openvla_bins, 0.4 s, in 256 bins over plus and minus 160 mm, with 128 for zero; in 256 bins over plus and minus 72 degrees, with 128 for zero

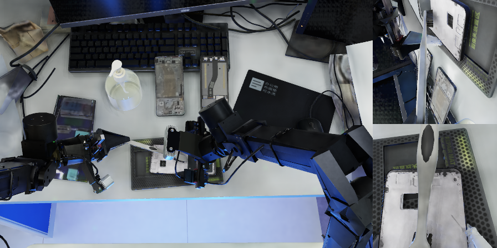R -15 84 888, -66 29 70, 3 -91 41, 74. L -142 38 833, 87 -16 47, -42 29 86, 7. Camera 866, 1 -39 -92

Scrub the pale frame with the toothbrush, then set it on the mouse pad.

128 128 128 128 128 128 97 126 128 128 128 128 127 1
